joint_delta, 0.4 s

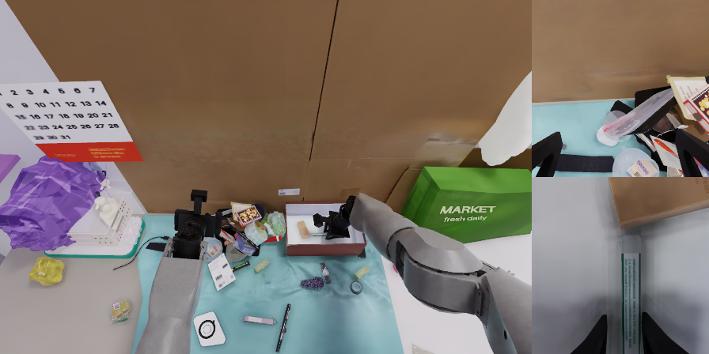R joints -49 -10 93 10 -17 14 52, 638 -176 19, -3 34 -94, 100 3 -2, 26. L joints -6 7 -1 -99 -1 40 -1, 594 270 246, 79 8 -61, -2 -99 -15, 89. Torso joints -74. Base. Camera 158 60 968, 63 1 -77, 1 -100 -1

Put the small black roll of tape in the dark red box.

R501488424512574491497502 L500501500500500501500501
